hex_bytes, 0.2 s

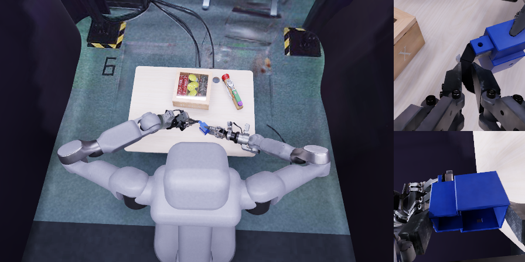R 54 1257 412, -96 6 29, 7 100 1, 74. L -10 1229 447, 71 65 27, 38 -3 -93, 13. Camera 1374, 0 95 30, 100 0 0

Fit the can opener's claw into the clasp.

8027F98038008008009E47FE8077FA800800800FFF
